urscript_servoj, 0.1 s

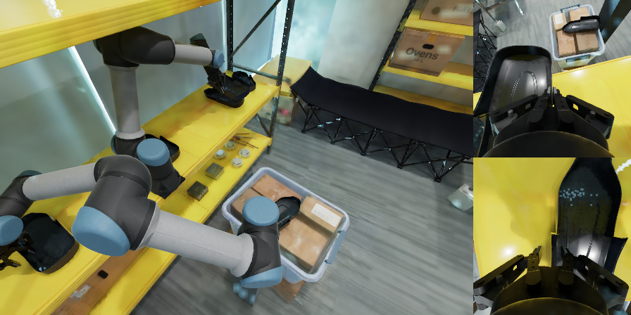R joints -59 -35 52 -107 -93 28, -523 397 49, 5 3 -100, 100 5 5, 40. L joints -175 -73 97 -113 -119 110, 576 315 200, 3 -49 -87, -97 21 -15, 4. Camera -351 -385 848, 58 38 -72, 54 -84 0
servoj([-1.0362, -0.6110, 0.9140, -1.8739, -1.6317, 0.4896]) # right
rq_move(136) # right
servoj([-3.0501, -1.2673, 1.6924, -1.9746, -2.0825, 1.9226]) # left
rq_move(243) # left

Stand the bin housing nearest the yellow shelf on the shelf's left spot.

servoj([-1.0392, -0.7149, 0.9809, -1.8372, -1.6317, 0.4930]) # right
rq_move(255) # left
